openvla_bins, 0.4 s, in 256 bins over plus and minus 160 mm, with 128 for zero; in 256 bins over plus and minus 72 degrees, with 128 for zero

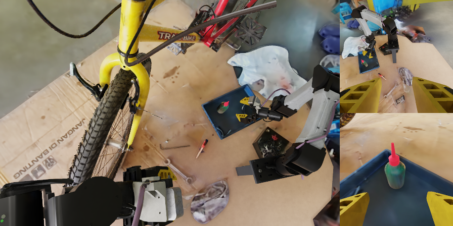R 368 -23 1060, -86 -20 48, 39 -85 35, 78. L 4 154 392, 83 10 55, 10 94 -32, 42. Camera 1061, 9 -32 -94

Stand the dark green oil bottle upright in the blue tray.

128 128 128 128 128 128 212 128 128 128 128 128 128 113
